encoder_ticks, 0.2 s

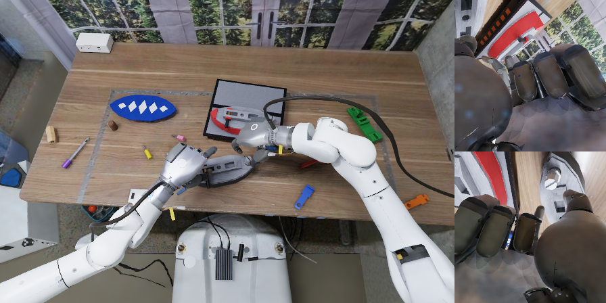R joints -42 -38 -21 -110 -42 35 48, 453 -58 109, 0 0 -100, -80 -60 0, 35, tips -69 -141 227, -67 -187 228, -31 -144 132, -12 -150 120, 3 -158 114. L joints 62 66 44 -135 61 25 11, 426 56 135, 49 -22 -84, 82 -21 53, 46, tips -72 137 223, -71 194 223, -29 146 128, -12 151 120, 5 160 111. Camera 121 -9 855, 42 1 -91, 0 -100 -2
1567,1614,1806,791,1568,2449,2598,35,-69,-141,227,-67,-187,228,-31,-144,132,-12,-150,120,3,-158,114,2753,2804,2552,516,2742,2330,2176,46,-72,137,223,-71,194,223,-29,146,128,-12,151,120,5,160,111

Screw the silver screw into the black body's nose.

1567,1614,1806,791,1568,2449,2598,38,-69,-141,227,-67,-186,228,-31,-144,132,-12,-150,120,3,-158,114,2747,2739,2546,467,2688,2407,2040,53,-73,136,223,-72,196,224,-29,146,128,-12,151,121,5,160,111
